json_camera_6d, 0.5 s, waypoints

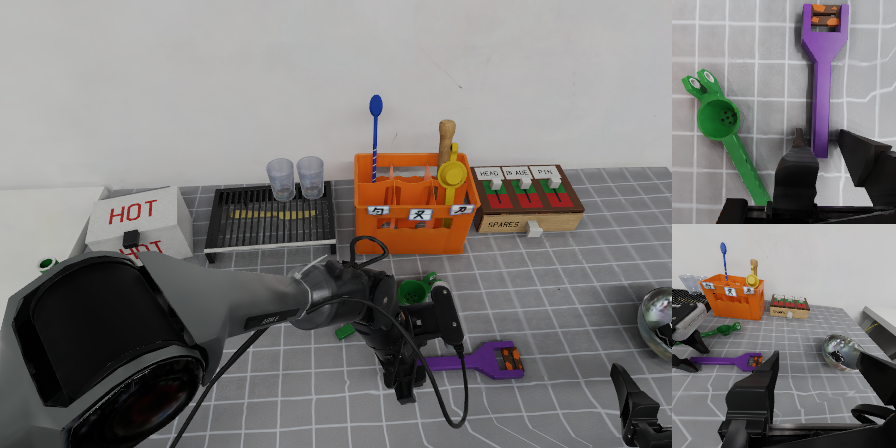R 356 160 424, 6 -44 90, 99 -8 -10, 100. L 109 203 585, 37 60 70, 3 75 -66, 44. Camera 589, -3 -66 -75
{"right": {"position": [0.356, 0.160, 0.424], "rotation": [-0.121, -0.894, -0.431, 0.991, -0.084, -0.103], "gripper": 0.100}, "left": {"position": [0.109, 0.203, 0.585], "rotation": [0.927, -0.271, -0.260, 0.034, 0.750, -0.660], "gripper": 0.044}}

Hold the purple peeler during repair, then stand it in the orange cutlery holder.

{"right": {"position": [0.356, 0.160, 0.424], "rotation": [-0.121, -0.894, -0.431, 0.991, -0.084, -0.104], "gripper": 0.100}, "left": {"position": [0.109, 0.204, 0.585], "rotation": [0.926, -0.274, -0.261, 0.035, 0.750, -0.660], "gripper": 0.000}}
